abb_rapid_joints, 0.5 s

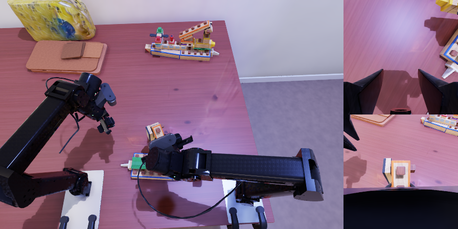R joints 83 77 60 -37 42 43, 150 7 184, 71 36 -60, 45 -89 -1, 31. L joints -17 75 65 -69 11 40, 227 207 156, 14 -22 -96, -83 -55 1, 49. Camera -110 -43 851, 47 2 -88, 4 -100 0
T_ROB_R: MoveAbsJ [82.9,76.8,59.8,-36.6,41.5,43.0], vmax, fine, tool0;
T_ROB_R: g_MoveTo 31.2;
T_ROB_L: MoveAbsJ [-16.6,74.9,65.0,-69.3,11.3,39.5], vmax, fine, tool0;
T_ROB_L: g_MoveTo 49.4;

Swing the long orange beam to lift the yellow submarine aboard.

T_ROB_R: MoveAbsJ [78.9,68.4,50.8,-21.3,24.0,18.1], vmax, fine, tool0;
T_ROB_R: g_MoveTo 0.0;
T_ROB_L: g_MoveTo 49.8;
